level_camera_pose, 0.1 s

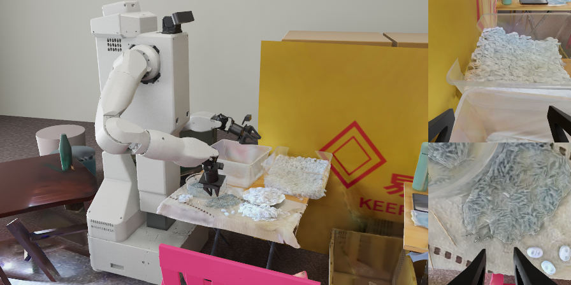R 1 835 1630, 10 95 29, 95 0 -32, 26. L 221 721 2016, 88 37 -30, -33 1 -95, 89. Camera 902, 0 34 94, 100 0 0
R500709657510595529595500468026 L555680754588537470467501405089

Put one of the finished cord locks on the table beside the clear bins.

R493707661508594532597500474026
